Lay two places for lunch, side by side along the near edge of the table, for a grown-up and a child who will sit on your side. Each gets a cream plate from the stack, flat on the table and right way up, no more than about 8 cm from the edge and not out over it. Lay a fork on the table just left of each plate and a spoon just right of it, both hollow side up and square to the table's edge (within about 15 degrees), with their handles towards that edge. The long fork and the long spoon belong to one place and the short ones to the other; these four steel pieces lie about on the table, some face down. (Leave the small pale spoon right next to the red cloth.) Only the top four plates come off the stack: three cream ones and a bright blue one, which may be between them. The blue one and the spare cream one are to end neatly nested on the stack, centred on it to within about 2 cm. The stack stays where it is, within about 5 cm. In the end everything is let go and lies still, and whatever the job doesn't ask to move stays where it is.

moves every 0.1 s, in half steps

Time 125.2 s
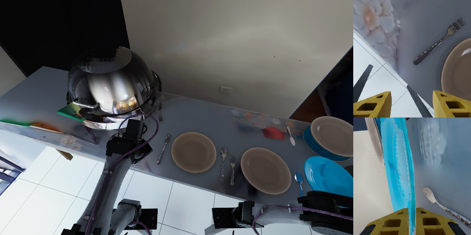C550 R674688290543535583478594472002 L467665335505591541578471555036

R520386587516528475499
R524378599514532473499
R533374608512534471499
R539374610512538469499
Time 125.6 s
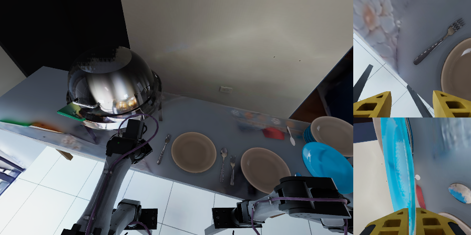C550 R671680309553534578474594477002 L467665335505591541578471555036

R551384609512542469499
R555394607512546469499
R565402604512548469499
R573404602514550467499
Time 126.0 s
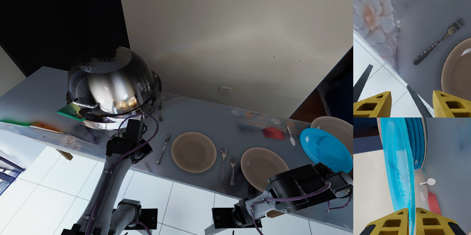C550 R672676331563536569471593479002 L467665335505591541578471555036

R588404591516548465499
R604404588518546463499
R604408568518542463499
R596410554520536463499
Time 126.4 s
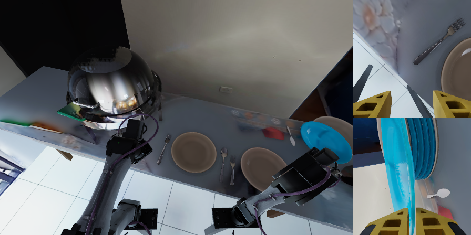C550 R679677346573537557469593480002 L467665335505591541578471555036

R580410535520528463499
R572410524522522463499
R557406514522516465499
R549402513522510465499
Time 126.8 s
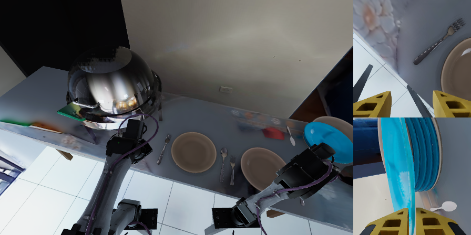C550 R684679349578537550468593482002 L467665335505591541578471555036

R543400513522506465499
R541400515522504465499
R541400515522504465499
R539400518522504465499
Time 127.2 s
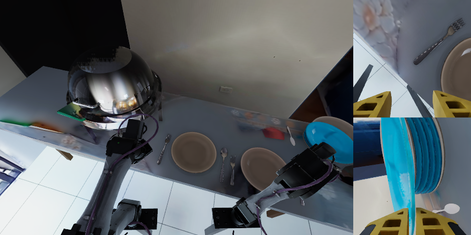C550 R685677349580535549470594483002 L467665335505591541578471555036

R535406516520502467499
R525422510518502471499
R516444507513500477499
R510462503509500483499
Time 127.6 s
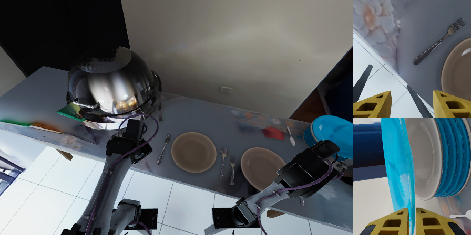C550 R689670350583525550478597488002 L467665335505591541578471555036

R506472504507500488499
R506476502505500490499
R504482500504500494499
R502490500
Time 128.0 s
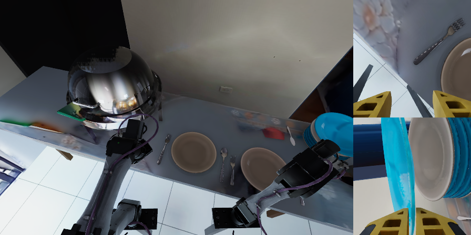C550 R689667351584520551482598491002 L467665335505591541578471555036

hold
hold
hold
R517516511
R533534522
